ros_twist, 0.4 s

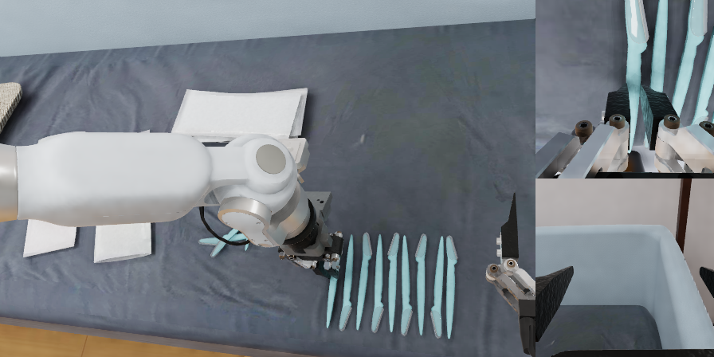R 373 -273 373, 100 3 3, 3 -100 -3, 97. L 397 12 15, -9 -10 -99, -1 -99 11, 10. Camera 149 -199 858, 41 34 -84, 16 -94 -30

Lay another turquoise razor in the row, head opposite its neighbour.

right_twist: {linear: {x: 0.000, y: 0.000, z: 0.000}, angular: {x: 0.00, y: 0.00, z: 0.00}}
right_gripper: {position: 0.097}
left_twist: {linear: {x: 0.000, y: 0.000, z: 0.000}, angular: {x: 0.00, y: 0.00, z: 0.00}}
left_gripper: {position: 0.025}
